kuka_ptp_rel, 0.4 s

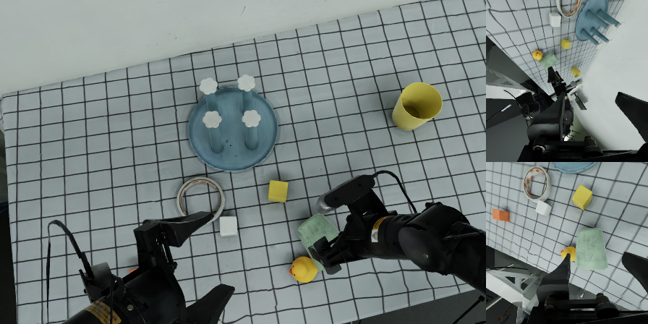R joints 28 83 -40 17 36 1, 233 -131 95, 16 28 -95, 25 -94 -24, 85. L joints -24 68 -61 -39 50 -88, 245 62 302, 35 -70 -62, 87 -1 50, 89. Camera 202 20 778, 28 -5 -96, -27 -96 -3

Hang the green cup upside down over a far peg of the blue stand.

R: PTP_REL {A1 0.00, A2 -0.01, A3 -0.05, A4 -0.10, A5 0.07, A6 0.02}
L: GRIP(88.5)
